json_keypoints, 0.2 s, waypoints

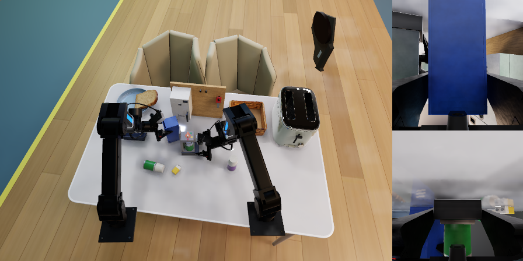R 382 -30 20, 6 82 -57, -100 7 -1, 66. L 470 109 105, 24 -87 -44, 96 27 -2, 62. Camera -191 -28 1101, 54 0 -84, -4 -100 -3
{"right": {"points": [375.4, -129.1, 87.6, 425.2, -33.3, 19.9, 339.5, -27.7, 19.3]}, "left": {"points": [442.1, 212.6, 157.8, 509.8, 119.9, 104.0, 430.8, 97.7, 105.3]}}

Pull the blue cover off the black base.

{"right": {"points": [375.3, -129.9, 87.2, 405.5, -34.2, 17.7, 360.5, -30.5, 17.8]}, "left": {"points": [446.8, 212.9, 150.9, 495.6, 113.7, 99.8, 455.2, 102.8, 99.5]}}
